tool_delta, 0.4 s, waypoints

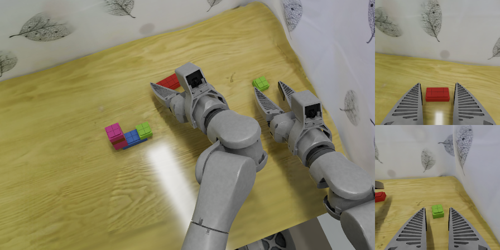R 201 778 390, -23 50 84, 97 0 26, 54. L -44 769 416, -41 59 69, 86 -1 52, 79. Camera 831, 0 93 36, 100 0 0

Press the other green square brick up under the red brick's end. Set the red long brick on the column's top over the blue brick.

R500500500500500500499 L499497501500500500501
